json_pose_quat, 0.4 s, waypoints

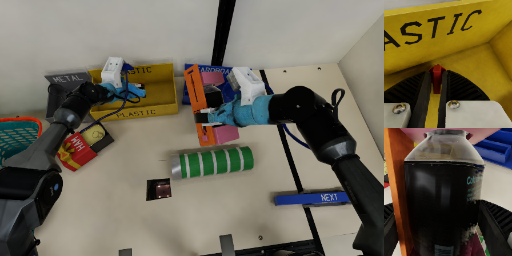R 379 -134 185, 39 52 -76, 27 -85 -45, 75. L 592 78 38, 56 -44 -71, -42 -88 22, 11. Camera 114 -36 706, 41 -7 -91, -13 -99 2
{"right": {"position": [0.379, -0.134, 0.185], "rotation": [0.260, -0.934, -0.080, -0.232], "gripper": 0.075}, "left": {"position": [0.592, 0.078, 0.038], "rotation": [0.182, 0.909, -0.161, 0.338], "gripper": 0.011}}

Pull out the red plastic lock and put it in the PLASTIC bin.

{"right": {"position": [0.377, -0.133, 0.185], "rotation": [0.263, -0.934, -0.083, -0.229], "gripper": 0.036}, "left": {"position": [0.592, 0.078, 0.037], "gripper": 0.025}}
